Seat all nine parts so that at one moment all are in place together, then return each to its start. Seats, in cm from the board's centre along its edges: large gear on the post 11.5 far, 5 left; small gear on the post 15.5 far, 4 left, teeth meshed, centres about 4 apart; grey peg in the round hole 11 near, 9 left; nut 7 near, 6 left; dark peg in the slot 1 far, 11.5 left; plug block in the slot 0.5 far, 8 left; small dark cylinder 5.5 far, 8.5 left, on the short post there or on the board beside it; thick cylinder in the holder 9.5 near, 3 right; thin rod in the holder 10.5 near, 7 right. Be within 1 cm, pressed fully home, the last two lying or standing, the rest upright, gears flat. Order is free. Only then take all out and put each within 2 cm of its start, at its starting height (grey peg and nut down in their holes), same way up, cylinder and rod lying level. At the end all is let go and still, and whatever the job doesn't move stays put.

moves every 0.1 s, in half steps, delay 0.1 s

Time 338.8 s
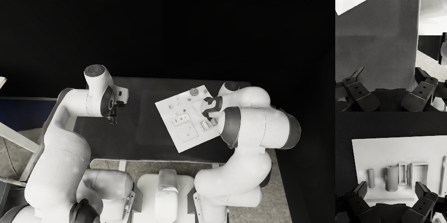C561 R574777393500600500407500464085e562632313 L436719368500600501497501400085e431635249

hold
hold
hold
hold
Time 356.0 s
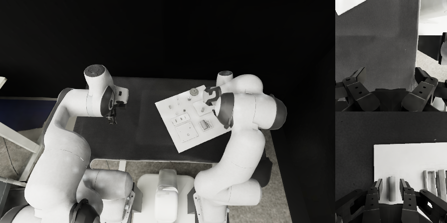C561 R586786398514594470407502463032e565644333 L436719368500600501497501400085e431635249

R496488502496496502500
R496490502496496502500
R494490502496496502500
R494492502496496502500
R494492502496496502500
R496494502
R496494502
R498496502
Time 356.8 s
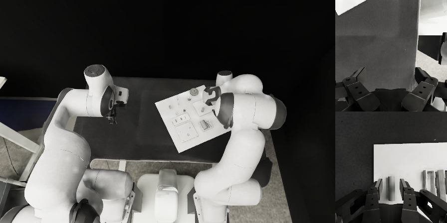C561 R586786398514594469408502462032e565644333 L436719368500600501497501400085e431635249

R498496502
R498498502
R498498502
R498496502
R498498502
R498498502
R498498504
R498498504
R496500504
R496502502
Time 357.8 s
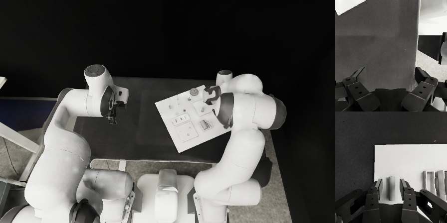C561 R586785399514594468408501461032e565644333 L436719368500600501497501400085e431635249

hold
hold
hold
hold
